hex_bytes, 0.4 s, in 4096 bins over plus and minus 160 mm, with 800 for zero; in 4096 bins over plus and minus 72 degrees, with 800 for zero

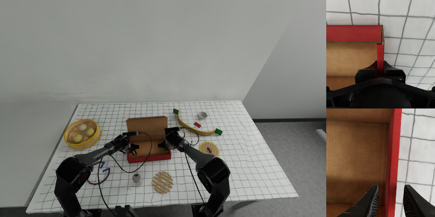R 54 825 445, -2 95 30, 99 -3 16, 27. L -206 873 442, -2 96 29, -99 1 -11, 8. Camera 910, 1 73 68, 100 -2 0

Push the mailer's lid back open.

9B462A665806A1D709EA67FE7F97F6800800800FFF
